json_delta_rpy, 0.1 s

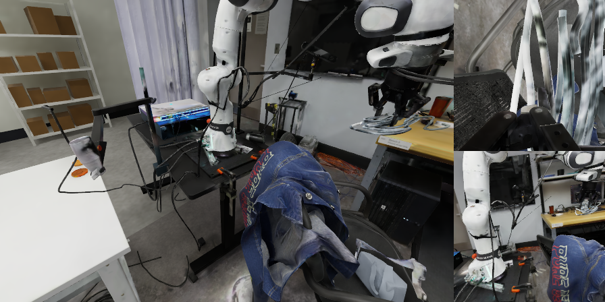R -192 584 334, -32 -8 -95, 11 99 -12, 42. Camera 512 746 529, -51 -70 -49, -81 59 0

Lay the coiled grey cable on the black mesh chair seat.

{"arm": {"position": {"x": -14.7, "y": -2.9, "z": -6.3}, "rotation": {"roll": 0.0, "pitch": -0.5, "yaw": 0.0}, "grip": 0.03}}
